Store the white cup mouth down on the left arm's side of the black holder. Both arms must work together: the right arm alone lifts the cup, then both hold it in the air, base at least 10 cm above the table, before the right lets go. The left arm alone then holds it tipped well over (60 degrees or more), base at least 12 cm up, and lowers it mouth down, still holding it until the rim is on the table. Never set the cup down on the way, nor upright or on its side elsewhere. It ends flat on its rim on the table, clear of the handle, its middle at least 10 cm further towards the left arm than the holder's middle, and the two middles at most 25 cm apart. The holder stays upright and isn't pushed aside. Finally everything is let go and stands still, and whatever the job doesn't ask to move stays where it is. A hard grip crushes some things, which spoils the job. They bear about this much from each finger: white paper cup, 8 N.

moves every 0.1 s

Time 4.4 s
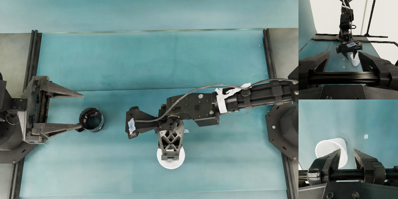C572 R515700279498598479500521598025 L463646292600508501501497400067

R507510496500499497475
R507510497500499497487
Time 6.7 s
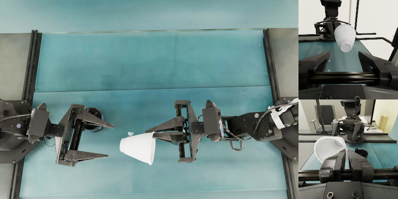C572 R499663281400502495495500600004 L478664276599503484484499401067

R495498499501500510500 L505498496
R497500498500500505500 L503496499
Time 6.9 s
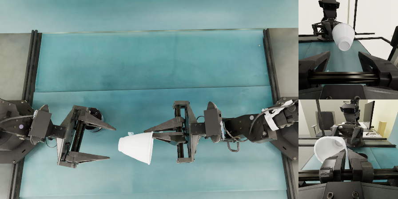C572 R498662281400497496496499600004 L479664275599503483483499401067

R498501499 L502494500
R499501498 L502494500
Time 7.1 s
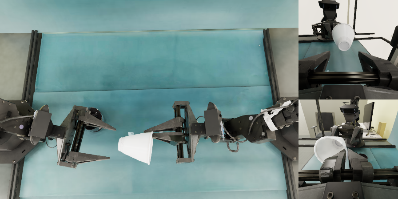C572 R498662281400496496496499600004 L479664275599503483483499401067

R499500498 L502494500
R499501498 L502494501
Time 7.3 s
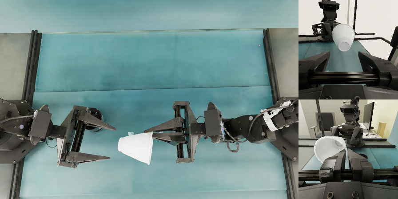C572 R498662281400496496496499600004 L479664275599502483483499401067

L501496501
L501497501
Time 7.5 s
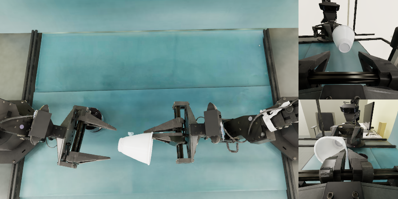C572 R498663281400496496496499600004 L479663275599502483483499401067

L501498501
L501498501
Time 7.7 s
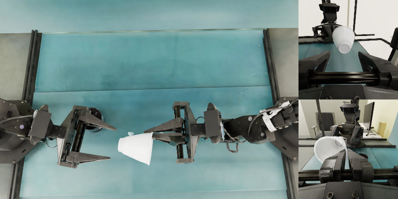C572 R498663281400496496496499600004 L479663275599501483483499401067

hold
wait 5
L509498498500499499500
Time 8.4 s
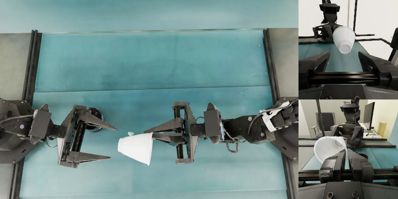C572 R498663280400496496496499600004 L480663275599501483483499401067

L516498496500498498500
L518499494500498498500
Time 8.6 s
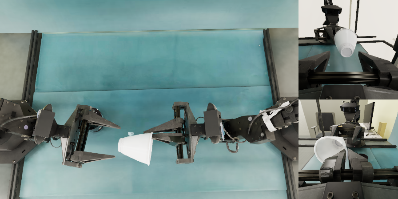C572 R498663280400496496496499600004 L483662276599499486486499401067

L515500492
L512501493500500499500
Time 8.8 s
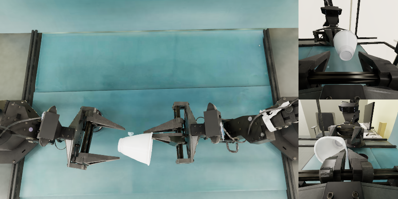C572 R498663280400496496496499600004 L485661275599498486486498401067

L509501494
L508502495501500499500
